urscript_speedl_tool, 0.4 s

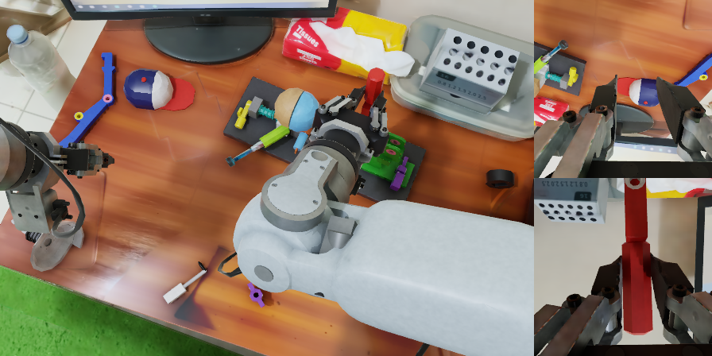R 143 608 317, 43 48 77, -90 11 43, 20. L -226 634 229, 20 93 32, -98 16 13, 30. Camera 842, 0 95 31, 100 0 0

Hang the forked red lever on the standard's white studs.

speedl(in_tool([0.006, -0.001, 0.000, 0.00, 0.01, 0.01]), a=5) # right
rq_move(146) # right
speedl(in_tool([0.000, 0.000, 0.000, 0.00, 0.00, 0.00]), a=5) # left
rq_move(169) # left
